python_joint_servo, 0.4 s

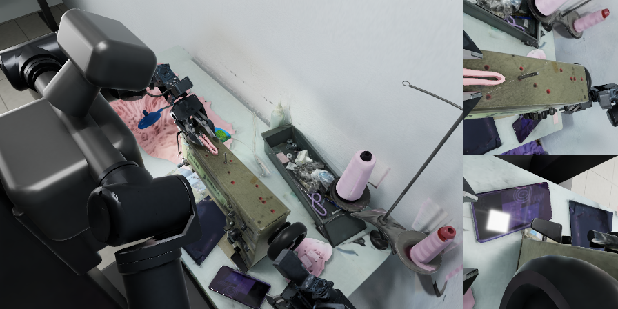R joints 32 -52 -10 -94 5 -25 78, 220 -369 93, -10 57 -81, 98 19 1, 71. L joints -1 39 -26 -150 -7 55 -65, 284 30 289, 10 -78 -62, -99 -1 -15, 36. Camera -43 -500 1012, 38 48 -79, 78 -62 0
right.servo_j([0.551, -0.906, -0.167, -1.638, 0.095, -0.434, 1.356])
right.gripper.move(0.071)
left.servo_j([-0.018, 0.675, -0.451, -2.626, -0.126, 0.958, -1.127])
left.gripper.move(0.036)

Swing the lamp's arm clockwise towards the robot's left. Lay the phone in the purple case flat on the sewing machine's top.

right.servo_j([0.475, -0.920, -0.021, -1.622, 0.277, -0.569, 1.342])
right.gripper.move(0.098)
left.servo_j([-0.029, 0.686, -0.339, -2.708, -0.090, 1.079, -1.194])
left.gripper.move(0.038)
